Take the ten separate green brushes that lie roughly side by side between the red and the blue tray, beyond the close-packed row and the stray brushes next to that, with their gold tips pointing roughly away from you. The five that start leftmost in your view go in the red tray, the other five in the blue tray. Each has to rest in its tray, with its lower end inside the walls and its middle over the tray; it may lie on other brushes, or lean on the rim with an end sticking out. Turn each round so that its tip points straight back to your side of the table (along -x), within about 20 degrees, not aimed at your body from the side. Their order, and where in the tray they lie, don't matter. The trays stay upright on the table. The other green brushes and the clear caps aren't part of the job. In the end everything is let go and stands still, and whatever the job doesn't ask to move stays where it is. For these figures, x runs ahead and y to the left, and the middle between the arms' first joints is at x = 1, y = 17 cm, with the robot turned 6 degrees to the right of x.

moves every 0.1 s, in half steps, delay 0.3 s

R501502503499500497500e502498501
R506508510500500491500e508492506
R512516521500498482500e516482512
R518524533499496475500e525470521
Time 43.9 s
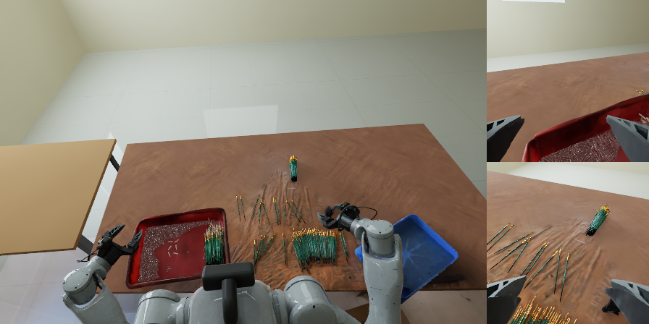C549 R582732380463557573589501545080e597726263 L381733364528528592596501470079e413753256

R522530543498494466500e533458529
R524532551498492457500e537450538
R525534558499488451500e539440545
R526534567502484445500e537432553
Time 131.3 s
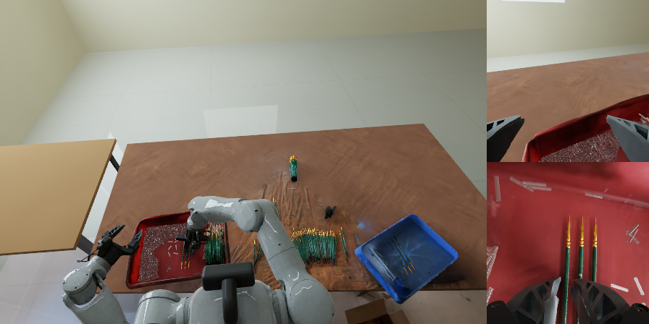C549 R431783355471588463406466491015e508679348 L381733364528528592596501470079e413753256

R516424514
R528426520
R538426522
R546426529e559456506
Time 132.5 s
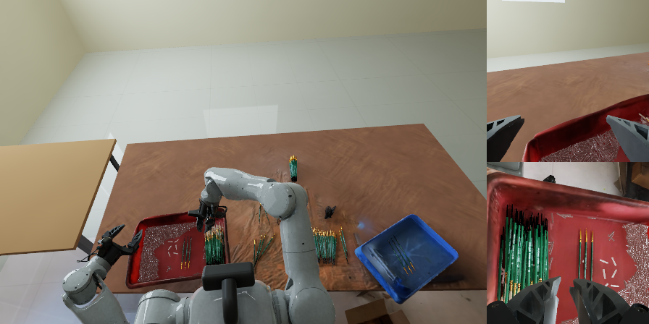C549 R454743367473589463406468491015e530657348 L381733364528528592596501470079e413753256

hold
hold
hold
hold
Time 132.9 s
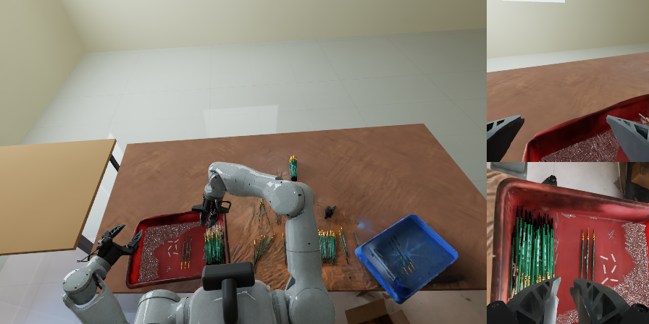C549 R454741368472589463406466491015e534656348 L381733364528528592596501470079e413753256

hold
R506504507503502499500e502500501
R520518527505504498500e506502501
R544538556512508494500e514504504
R569556584518514491500e520506505
R592568599523516489500e527508504
R618574607527516486500e531508504
R637576607527514484500e535510506
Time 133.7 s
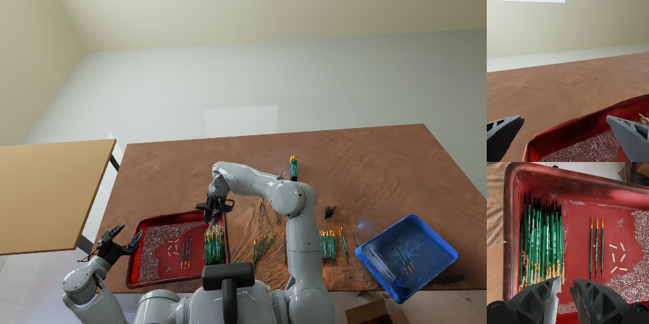C549 R464749380473593474405471494015e537657349 L381733364528528592596501470079e413753256

R652576601526510483500e536512504
R664574589522506482500e536514504
R671568574520502481500e536512504
R667560559518500482500e535510501
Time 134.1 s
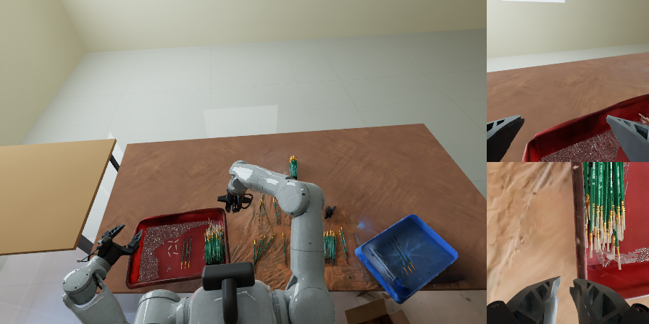C549 R486762399480598493402480496015e542659349 L381733364528528592596501470079e413753256

R656552539513496482500e533510500
R640544522508494484500e529510500
R617534509504494486500e525508499
R590526503502496490500e518506500
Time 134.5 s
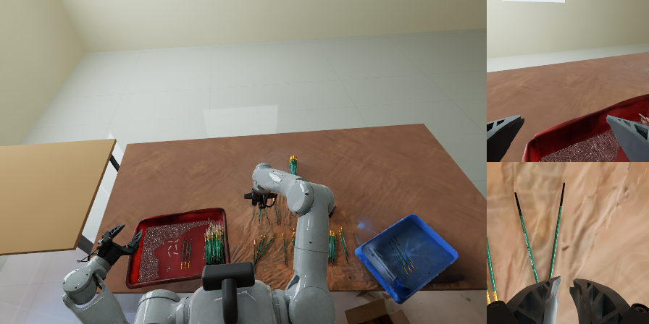C549 R518774412492599507401493493015e548661350 L381733364528528592596501470079e413753256

R554514499e512504499
R523508498e504502500
R507502499
hold
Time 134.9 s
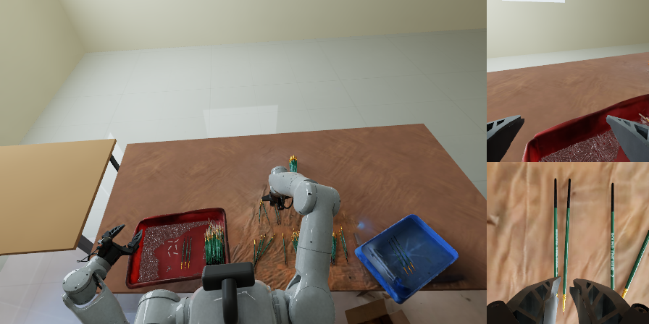C549 R536779414499600509401499489015e552662350 L381733364528528592596501470079e413753256

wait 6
R504510502
R505520503
R504528500
R504530500
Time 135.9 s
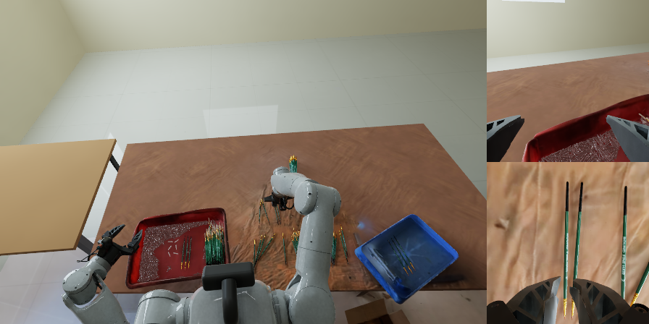C549 R537780414499600509401500489015e553663350 L381733364528528592596501470079e413753256

R503524499
R501518498
R498512499
R498508499
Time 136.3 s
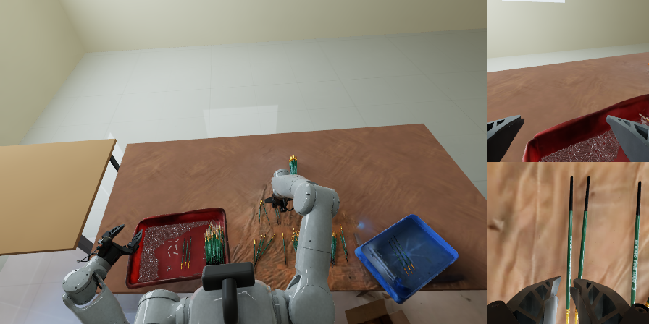C549 R538785414499600509401500489015e553666351 L381733364528528592596501470079e413753256

R498506499
R499504502
R499504502500500500485e488500503
R498502499500500500485e488498501
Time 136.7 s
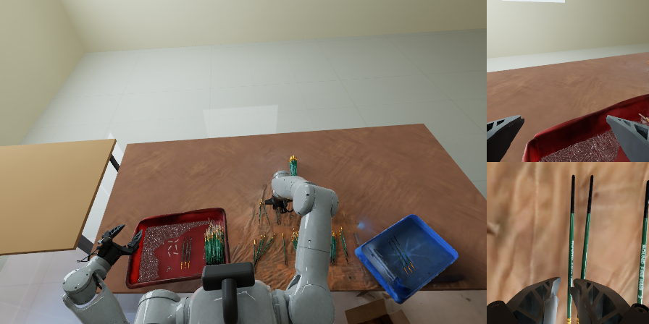C549 R538786414499600509401500489015e552667351 L381733364528528592596501470079e413753256

R498500499501500498494
R499500497
hold
hold
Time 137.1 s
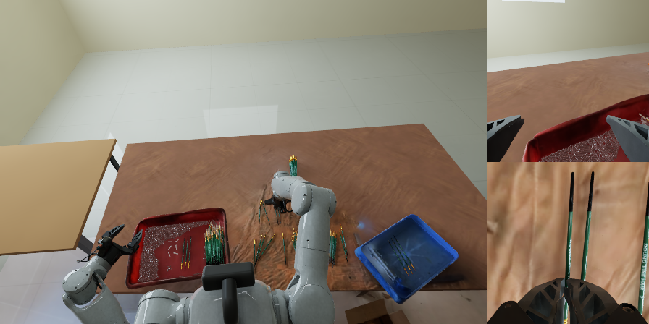C549 R538787414499600509401500489004e551667352 L381733364528528592596501470079e413753256

R500472500
R500444500
R510426502500516500497
R520424496500534500497
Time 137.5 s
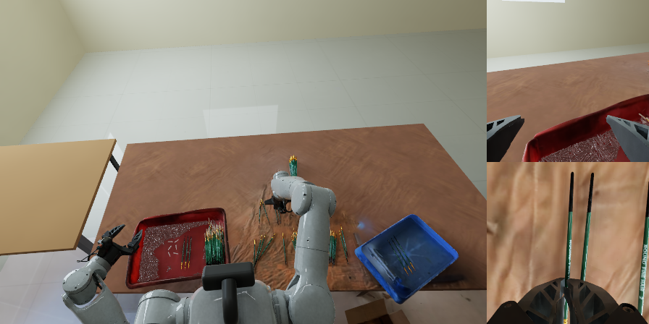C549 R538786413499600508401500489004e551665351 L381733364528528592596501470079e413753256

R534426489503540499497
R541424484503540499497
R552424478503540499497
R556424476503540499497
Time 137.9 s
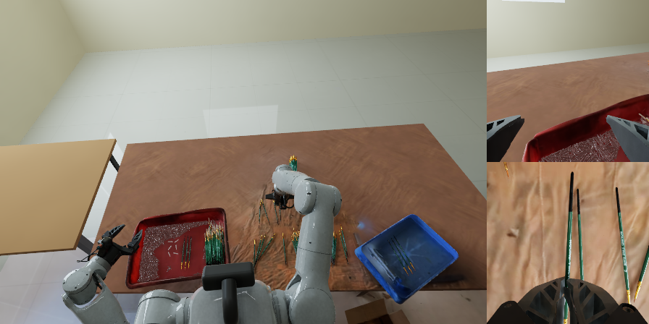C549 R541772412501600508400500509004e553656346 L381733364528528592596501470079e413753256

R559424473501540498497
R558424475503540499497
R558424476503540499497
R558426475502540501497
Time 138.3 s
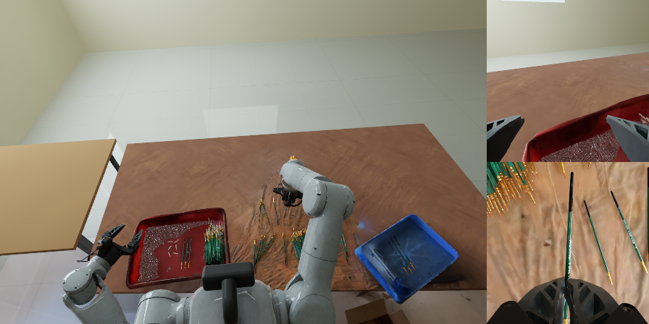C549 R551758406503600507407501537004e556645338 L381733364528528592596501470079e413753256

R537454487503524499497
R517482497503508499497
hold
hold
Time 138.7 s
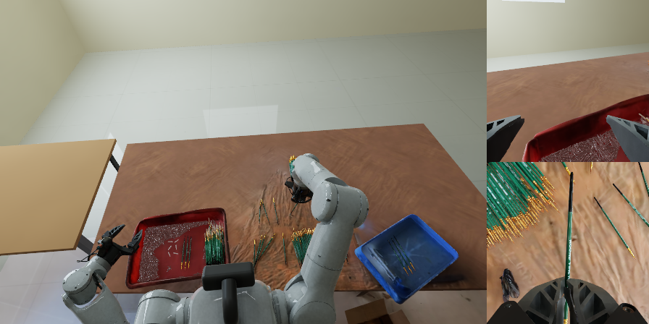C549 R561745401505600507419500558004e558637331 L381733364528528592596501470079e413753256

hold
R510498502502506501497e504502500
R539502507505522504497e517506497
R583508513509546509497e536512495
R630514511515568511497e553518492
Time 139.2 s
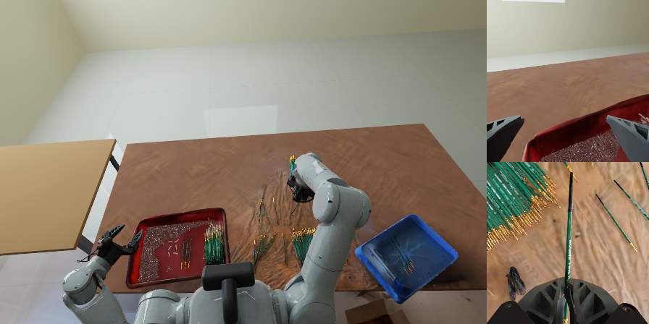C549 R561745401505600507420500560004e560637330 L381733364528528592596501470079e413753256

R670524496515586511497e563524488
R703532472515600511497e572530483
R725544441512608508497e577536477
R734556403508612506497e579542473
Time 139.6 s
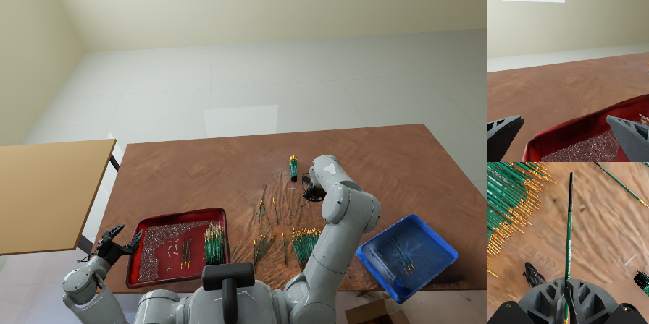C549 R589748403502599517463485592004e570641328 L381733364528528592596501470079e413753256

R726562368505612504497e576546470
R710566341499608502497e571548467
R678566325496600500497e563548466
R641560323492588498497e553544468
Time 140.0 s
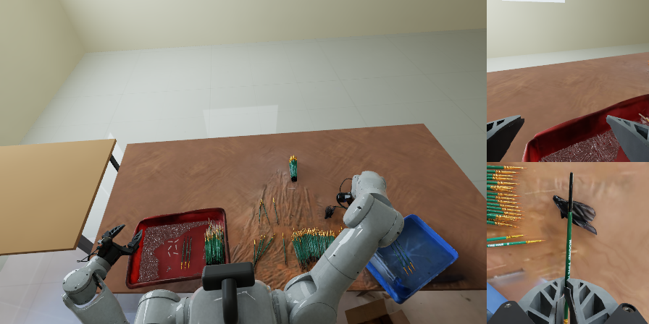C549 R634759383512598517540479589004e584649322 L381733364528528592596501470079e413753256

R605552339492572498497e542538471
R572536377494552499497e530530479
R540520424496530500497e518518486
R517508468496512498497e507508494
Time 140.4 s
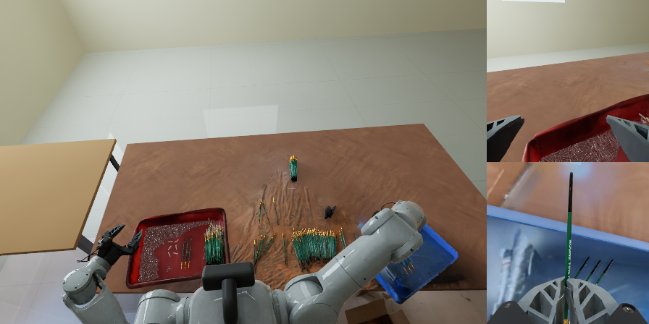C549 R660770350519598504583482553004e594656317 L381733364528528592596501470079e413753256

R503502493
hold
hold
hold
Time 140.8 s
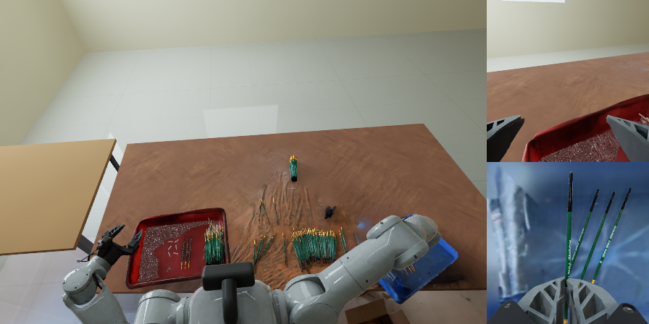C549 R663772343520598500588483545004e597659315 L381733364528528592596501470079e413753256

hold
R499510502500516500497
R500522500500534500497
R500530500502540501497
R500530500502540501497
R500530500500522500497
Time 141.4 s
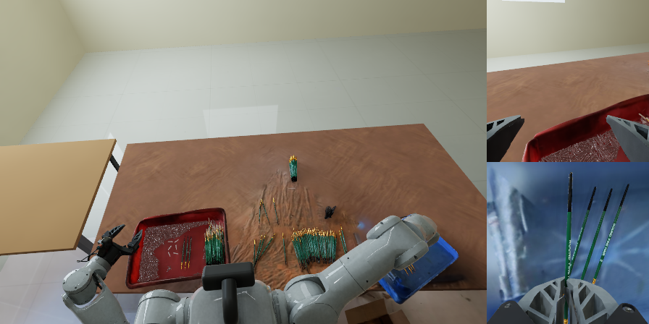C549 R663774344519598497594482531004e598661315 L381733364528528592596501470079e413753256

R500530500
R499530497
R501530498
R501522498
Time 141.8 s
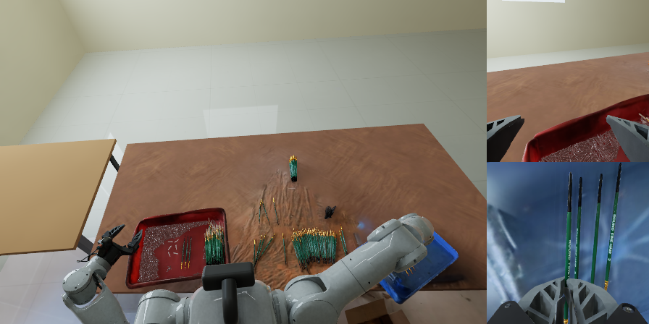C549 R663780344519598495597482518004e600666316 L381733364528528592596501470079e413753256

R502514496
R502506496500500500514
R501502498500500500513
R501500498500500500510
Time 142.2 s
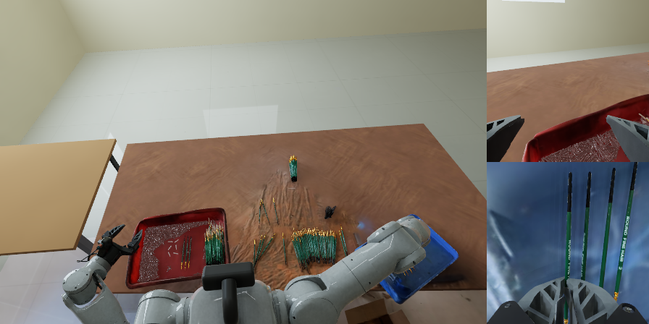C549 R663784344519598495597482518004e600669316 L381733364528528592596501470079e413753256

hold
hold
hold
R500472500
